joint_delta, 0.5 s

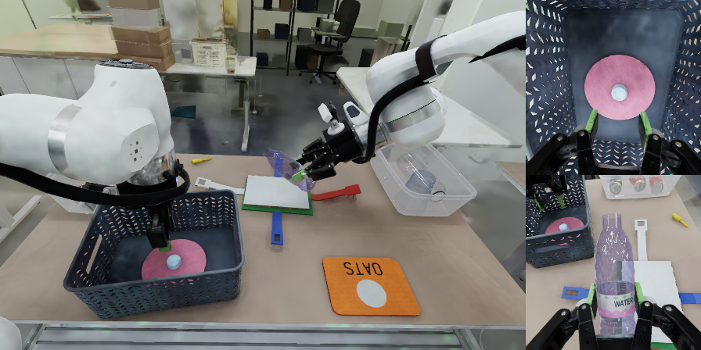R joints 32 -5 -13 -136 71 126 -117, 456 -87 154, 0 82 -58, 100 0 0, 50. L joints 6 -44 -41 -155 -29 114 -110, 272 200 106, -1 1 -100, 99 16 -1, 51. Camera -82 23 555, 79 -4 -61, -1 -100 5

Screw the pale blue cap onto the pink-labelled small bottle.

R497500499498503497496460 L500520482483488539501501
